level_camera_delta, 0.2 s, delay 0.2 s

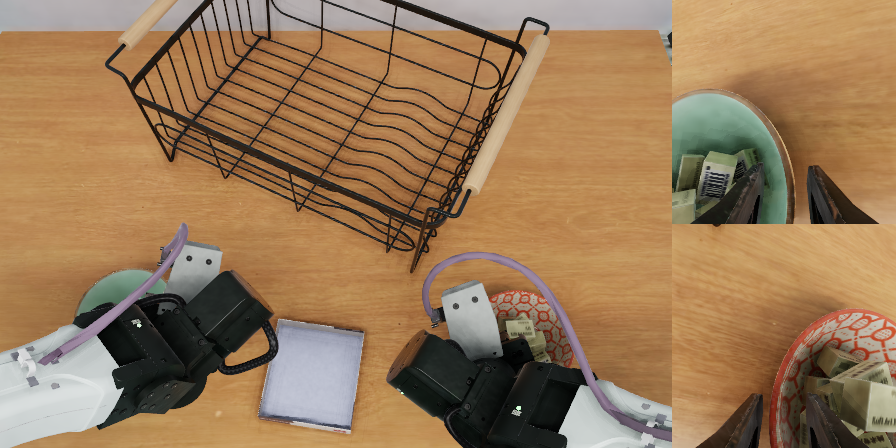R 166 669 213, 16 76 63, 90 -37 21, 25. L -188 659 253, -25 75 60, 94 34 -3, 25. Camera 721, 0 87 49, 100 0 0

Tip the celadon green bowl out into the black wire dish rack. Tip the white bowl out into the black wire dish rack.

R493505507501498506499 L500511501500503499499
